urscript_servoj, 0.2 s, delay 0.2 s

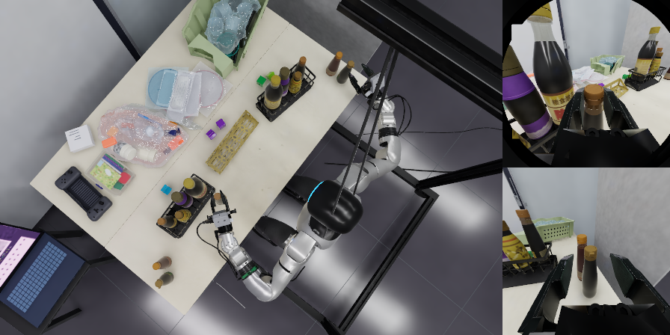R joints 25 -53 -39 26 61 -7 32, 204 -502 154, 94 -34 -3, -34 -94 0, 54. L joints 3 65 2 -18 -61 -2 -23, 318 168 179, 80 -60 1, -60 -80 0, 24. Camera 157 174 1410, 10 -12 -99, -78 -62 0
servoj([0.4336, -0.9230, -0.6875, 0.4463, 1.0721, -0.1242, 0.5518]) # right
rq_move(81) # right
servoj([0.0504, 1.1394, 0.0343, -0.3122, -1.0686, -0.0312, -0.4055]) # left
rq_move(178) # left

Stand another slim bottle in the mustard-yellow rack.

rq_move(78) # right
servoj([-0.3205, 1.0200, -0.2340, -0.3086, -0.9929, 0.1388, -0.2819]) # left
rq_move(255) # left
